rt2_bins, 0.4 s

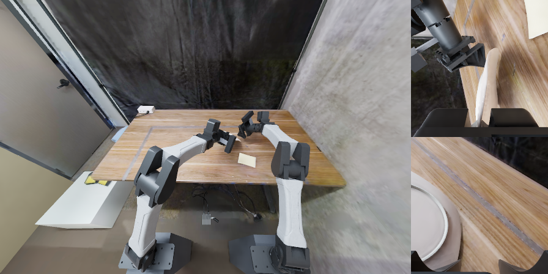R 634 -223 61, 62 56 -55, 73 -68 13, 58. L 552 -66 146, 61 -62 -49, -42 27 -87, 3. Camera 30 15 650, 69 3 -72, 2 -100 -2

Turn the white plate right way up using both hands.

0 95 131 156 124 124 138 55 120 141 140 116 148 128 255
